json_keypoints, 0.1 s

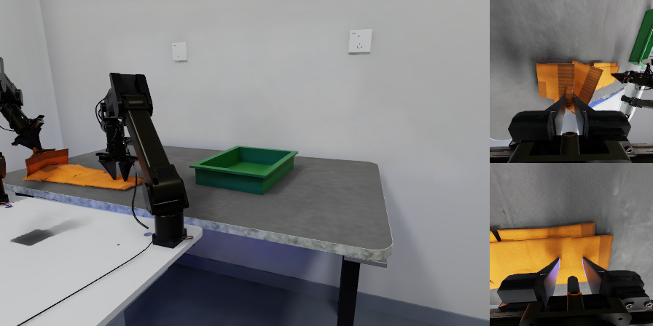R 278 98 20, 0 2 -100, 0 -100 -1, 44. L 270 477 97, 4 -58 -81, 8 -81 58, 14. Camera -484 -654 331, 91 34 -26, 35 -94 0
{"right": {"points": [277.9, 95.9, 139.6, 278.3, 129.6, 20.1, 278.5, 65.8, 19.2]}, "left": {"points": [265.2, 546.6, 193.9, 271.6, 463.0, 106.5, 268.9, 490.2, 86.7]}}

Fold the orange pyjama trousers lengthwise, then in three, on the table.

{"right": {"points": [278.3, 95.3, 126.9, 276.7, 126.1, 6.6, 276.9, 62.2, 7.2]}, "left": {"points": [263.2, 554.6, 193.7, 267.5, 481.5, 98.1, 266.1, 498.3, 87.3]}}
